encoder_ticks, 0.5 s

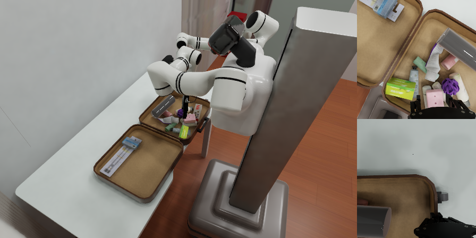R joints 37 100 -100 -68 39 93 24, 359 -265 51, 1 0 -100, -7 -100 0, 6. L joints -83 -114 138 82 -64 -87 -123, 239 -43 122, 8 -3 -100, 46 -88 7, 57. Camera -72 711 894, 29 -64 -71, -91 -42 0
2465,3188,912,1276,2497,3104,2316,6,1106,751,3616,2980,1325,1055,644,57

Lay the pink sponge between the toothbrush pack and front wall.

2465,3188,912,1276,2497,3104,2316,0,1047,734,3624,2941,1275,1083,601,58
